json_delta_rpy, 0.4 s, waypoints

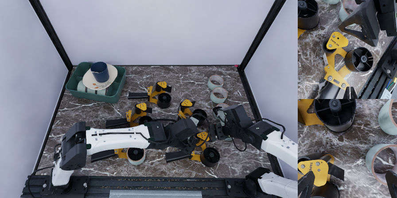R 237 -283 107, 49 16 -86, 30 -95 -1, 94. L 149 -152 146, 19 -64 -74, -66 -64 39, 2. Camera -121 12 860, 57 3 -82, 2 -100 -2

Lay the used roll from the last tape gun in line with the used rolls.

{"right": {"position": {"x": -17.4, "y": 68.4, "z": 7.3}, "rotation": {"roll": 0.4, "pitch": -0.2, "yaw": 8.6}, "grip": 1.00}, "left": {"position": {"x": -2.2, "y": 57.0, "z": -1.7}, "rotation": {"roll": -0.3, "pitch": 0.0, "yaw": -0.5}}}
